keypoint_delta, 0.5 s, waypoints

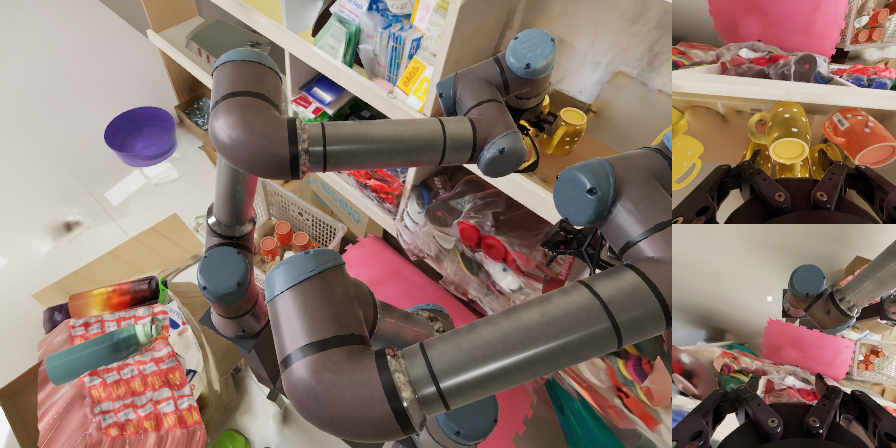R 420 646 339, -1 100 0, -88 0 48, 88. L 424 653 727, 35 85 40, -75 1 66, 88. Camera 1723, 0 82 57, 100 0 0

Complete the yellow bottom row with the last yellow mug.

R500500500 L512523470446479516487481586
